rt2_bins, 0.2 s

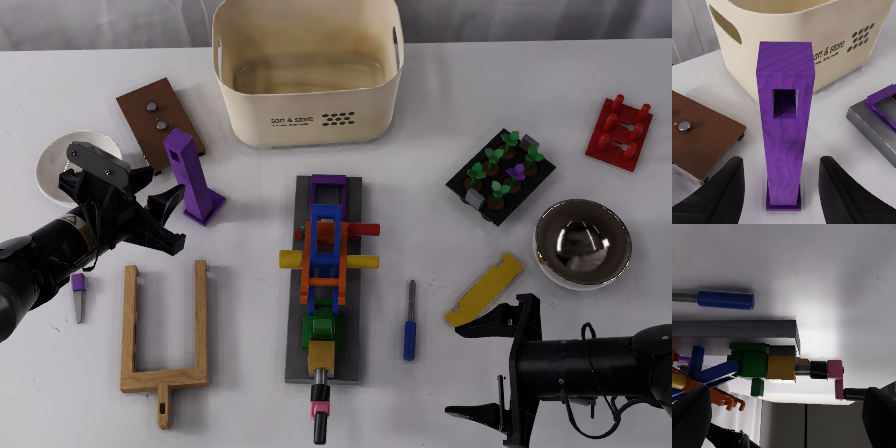R 249 -156 102, 19 76 -62, -98 21 -4, 84. L 474 190 139, 72 -48 -50, -56 -83 0, 40. Camera -3 -4 968, 45 -1 -89, -3 -100 0

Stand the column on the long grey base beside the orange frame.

0 128 128 128 128 128 128 39 137 123 117 128 128 128 154
